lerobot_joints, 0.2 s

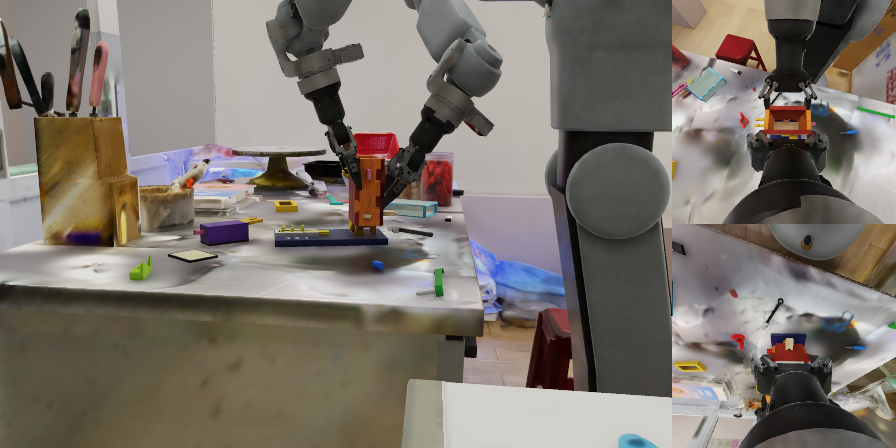R joints -152 -69 76 128 -54 -24 -63, 373 -38 71, 55 16 -82, -27 96 0, 87. L joints 149 80 -86 -73 -31 -22 69, 414 -28 104, -34 -9 -94, -28 96 1, 87. Camera 256 1110 236, 17 -97 -18, -99 -17 0
{"right_j1.pos": -152.3, "right_j2.pos": -69.2, "right_j3.pos": 75.6, "right_j4.pos": 127.8, "right_j5.pos": -54.1, "right_j6.pos": -23.5, "right_j7.pos": -63.4, "right_grip.pos": 85, "left_j1.pos": 149.2, "left_j2.pos": 79.6, "left_j3.pos": -86.3, "left_j4.pos": -73.4, "left_j5.pos": -30.8, "left_j6.pos": -21.8, "left_j7.pos": 69.2, "left_grip.pos": 86}

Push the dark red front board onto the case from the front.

{"right_j1.pos": -152.4, "right_j2.pos": -69.0, "right_j3.pos": 74.7, "right_j4.pos": 128.6, "right_j5.pos": -55.9, "right_j6.pos": -25.2, "right_j7.pos": -63.7, "right_grip.pos": 45, "left_j1.pos": 149.2, "left_j2.pos": 79.6, "left_j3.pos": -86.3, "left_j4.pos": -73.4, "left_j5.pos": -30.8, "left_j6.pos": -21.8, "left_j7.pos": 69.2, "left_grip.pos": 46}
